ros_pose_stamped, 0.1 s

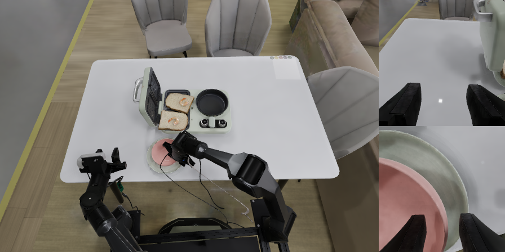R 263 88 58, 11 14 -98, -55 -81 -18, 30. L 226 334 218, 92 9 -37, 10 -100 -2, 43. Camera -84 15 957, 50 2 -87, 1 -100 -2
right_pose: {position: {x: 0.2627, y: 0.0884, z: 0.0579}, orientation: {x: -0.951, y: 0.294, z: -0.030, w: 0.085}}
right_gripper: {position: 0.0296}
left_pose: {position: {x: 0.2265, y: 0.3337, z: 0.2184}, orientation: {x: -0.828, y: -0.035, z: -0.559, w: 0.033}}
left_gripper: {position: 0.0432}

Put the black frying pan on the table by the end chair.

right_pose: {position: {x: 0.2616, y: 0.0891, z: 0.0785}, orientation: {x: -0.950, y: 0.294, z: -0.030, w: 0.099}}
right_gripper: {position: 0.0304}
left_pose: {position: {x: 0.2263, y: 0.3335, z: 0.2184}, orientation: {x: -0.828, y: -0.036, z: -0.559, w: 0.032}}
left_gripper: {position: 0.0423}
